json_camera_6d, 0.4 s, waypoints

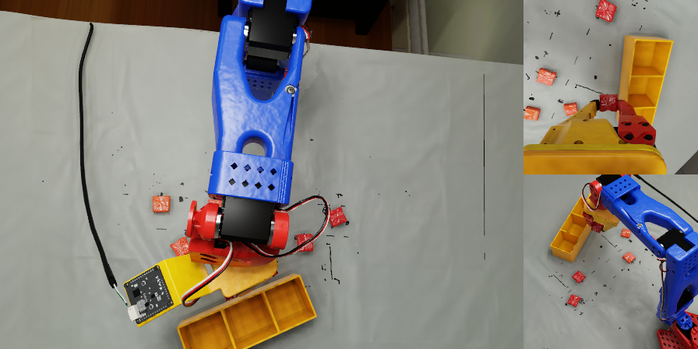R -27 102 379, -12 41 90, 44 84 -33, 20. Camera 464, 10 -22 -97
{"arm": {"position": [-0.027, 0.102, 0.379], "rotation": [0.889, -0.359, 0.283, 0.441, 0.836, -0.325], "gripper": 0.020}}

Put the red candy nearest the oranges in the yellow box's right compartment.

{"arm": {"position": [-0.050, 0.155, 0.366], "rotation": [0.543, -0.619, 0.567, 0.824, 0.522, -0.220], "gripper": 0.018}}
